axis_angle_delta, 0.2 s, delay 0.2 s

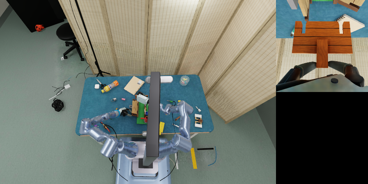R 510 19 191, 85 -5 -52, 5 100 -2, 21, tips -6 74 132, -4 120 140, -12 86 85, -30 86 81, -49 91 78. L 359 124 63, -28 -92 -26, 74 -4 -67, 63, tips -8 54 136, -7 136 144, 5 86 85, 23 87 81, 41 93 78. Camera -154 43 1403, 49 1 -87, -1 -100 -1

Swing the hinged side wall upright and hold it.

right position: 0.0 0.0 0.0; rotation: 0.50 -0.73 0.47 0.1; gripper: 0.0; thumb: 0.0 0.0 0.0; index: 0.0 0.0 0.0; ring: 0.0 0.0 0.0
left position: -0.1 -0.3 0.2; rotation: -0.17 0.34 -0.93 0.2; gripper: 7.0; thumb: 0.0 0.0 0.0; index: 0.0 0.0 0.0; middle: 0.0 0.0 0.0
